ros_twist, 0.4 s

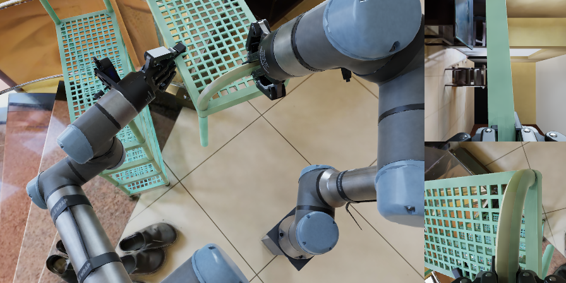R 364 -233 1083, 48 -5 -88, -82 33 -47, 17. L 533 -185 1003, 14 -99 0, 0 0 100, 18. Camera 158 38 1580, 26 -22 -94, -65 -76 0

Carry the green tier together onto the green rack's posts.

right_twist: {linear: {x: 0.025, y: 0.040, z: 0.001}, angular: {x: 0.00, y: 0.00, z: -0.03}}
right_gripper: {position: 0.000}
left_twist: {linear: {x: 0.026, y: 0.038, z: 0.001}, angular: {x: 0.00, y: 0.00, z: -0.01}}
left_gripper: {position: 0.000}
